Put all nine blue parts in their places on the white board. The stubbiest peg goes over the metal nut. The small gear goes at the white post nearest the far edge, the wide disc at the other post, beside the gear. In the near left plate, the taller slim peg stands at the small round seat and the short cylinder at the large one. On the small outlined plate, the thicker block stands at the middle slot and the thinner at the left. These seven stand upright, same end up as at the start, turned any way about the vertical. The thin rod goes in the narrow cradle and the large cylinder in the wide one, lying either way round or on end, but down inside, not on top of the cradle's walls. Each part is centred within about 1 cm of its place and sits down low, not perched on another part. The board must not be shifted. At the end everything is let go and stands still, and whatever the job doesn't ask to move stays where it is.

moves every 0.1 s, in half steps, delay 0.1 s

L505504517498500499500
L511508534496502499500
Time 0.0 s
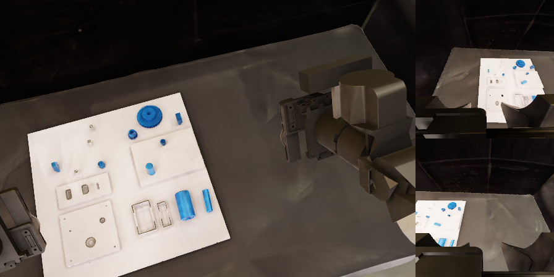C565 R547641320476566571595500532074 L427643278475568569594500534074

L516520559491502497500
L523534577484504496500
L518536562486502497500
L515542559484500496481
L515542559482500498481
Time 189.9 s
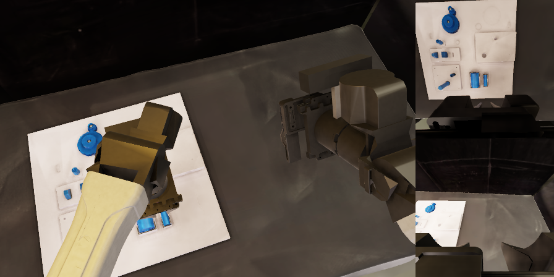C565 R547641320476566571595500532074 L482664290494598518596501529020

L500474500508496501500
L500474500508496501500
L500476500508498501500
L502480501506498500500
L500488500
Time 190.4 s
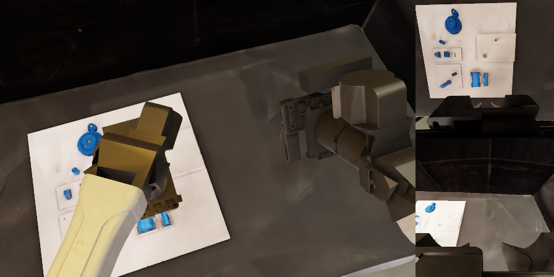C565 R547641320476566571595500532074 L482662290493598520595500530020

hold
L498506499
L501506498
L500506500
L500506500
L500506500
L500506500
L500506500
L500506500
L500506500
L500506500
L500506500
L500506500
L500504500
L500506500
L500504500
L500504500
L500504500
L500504500
L500504500
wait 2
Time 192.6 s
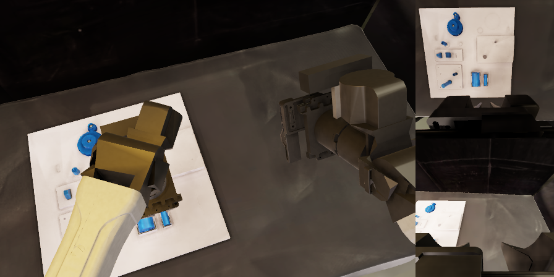C565 R547641320476566571595500532074 L482660290493597521595500531020

hold
hold
hold
hold
hold
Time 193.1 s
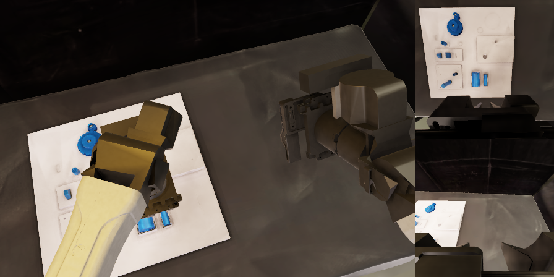C565 R547641320476566571595500532074 L482661290493597521595500531020

done
